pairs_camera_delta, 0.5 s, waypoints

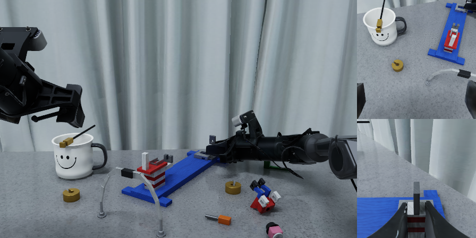R 87 73 962, -83 3 56, 54 -22 81, 16. L -202 -4 580, 17 39 91, 98 5 -20, 100. Camera 369, 0 -96 -27

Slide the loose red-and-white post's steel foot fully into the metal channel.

R: position x=-6 y=-1 z=+7 rotation rx=-1.0 ry=+0.1 rz=-0.6 grip=-16 | L: position x=+0 y=+0 z=+0
